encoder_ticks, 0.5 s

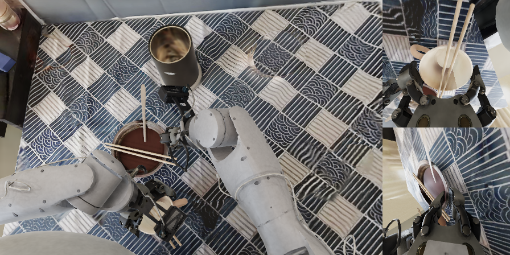R joints -70 -70 59 -89 -29 8 65, 366 -16 38, 10 67 -74, 26 -73 -63, 9. L joints 50 -65 -13 -109 55 -49 -72, 182 -3 47, -16 -24 -96, -82 57 0, 116. Camera 146 -206 867, 29 14 -95, 4 -99 -14
1251,1255,2718,1030,1718,2137,2793,9,2616,1308,1904,811,2679,1491,1228,116

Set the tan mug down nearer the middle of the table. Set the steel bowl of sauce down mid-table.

1254,1257,2714,1031,1720,2131,2794,31,2611,1311,1908,813,2679,1486,1221,121
